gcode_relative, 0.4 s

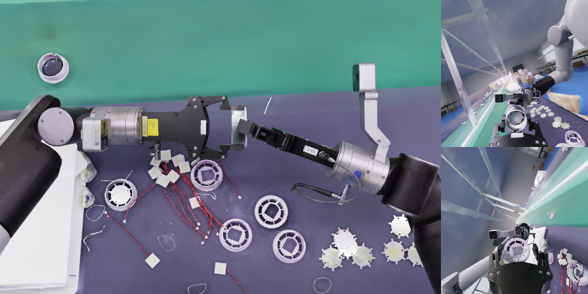R 398 -41 215, 39 91 11, 34 -3 -94, 69. L 398 -21 213, -13 -98 16, -94 7 -34, 50. Camera 172 13 976, 25 -2 -97, -7 -100 0

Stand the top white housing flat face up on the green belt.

T1 G91 G1 X0.4 Y0.8 Z-0.7 A0.1 B0.1 C-0.1 S47.0
T2 G91 G1 X0.3 Y0.1 Z0.2 A0.0 B0.0 C0.0 S38.9
